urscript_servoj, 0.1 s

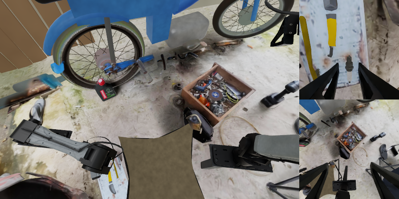R joints -14 77 98 -84 -5 -11, 272 -450 758, 46 -2 -89, -3 -100 1, 98. L joints -102 195 49 66 14 51, -71 261 83, -27 -12 -95, -43 90 1, 48. Camera -95 -92 1032, 48 9 -87, 10 -99 -4
servoj([-0.2389, 1.3412, 1.7125, -1.4711, -0.0908, -0.1909]) # right
rq_move(0) # right
servoj([-1.7797, 3.3967, 0.8572, 1.1522, 0.2403, 0.8984]) # left
rq_move(132) # left

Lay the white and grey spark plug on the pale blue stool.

servoj([-1.7273, 3.2662, 0.7409, 1.1499, 0.2586, 0.9534]) # left
rq_move(128) # left
